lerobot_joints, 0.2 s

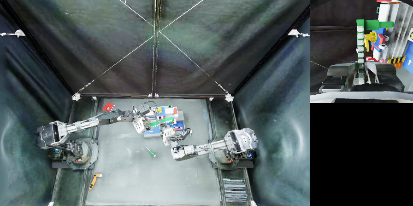R joints 10 5 18 104 -75 22, 131 -36 254, 90 31 -32, -31 -8 -95, 11. L joints 22 -8 16 -22 38 5, 118 25 256, 2 -73 -68, 89 33 -32, 42. Camera -204 28 1219, 43 -3 -90, -1 -100 3
{"right_j1.pos": 9.6, "right_j2.pos": 4.7, "right_j3.pos": 17.8, "right_j4.pos": 103.8, "right_j5.pos": -75.2, "right_j6.pos": 22.2, "right_grip.pos": 17, "left_j1.pos": 21.5, "left_j2.pos": -7.7, "left_j3.pos": 16.5, "left_j4.pos": -22.5, "left_j5.pos": 37.9, "left_j6.pos": 5.3, "left_grip.pos": 68}

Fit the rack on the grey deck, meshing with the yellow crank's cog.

{"right_j1.pos": 9.6, "right_j2.pos": 4.7, "right_j3.pos": 17.8, "right_j4.pos": 103.8, "right_j5.pos": -75.2, "right_j6.pos": 22.2, "right_grip.pos": 0, "left_j1.pos": 21.2, "left_j2.pos": -7.3, "left_j3.pos": 16.3, "left_j4.pos": -22.7, "left_j5.pos": 37.6, "left_j6.pos": 5.9, "left_grip.pos": 66}
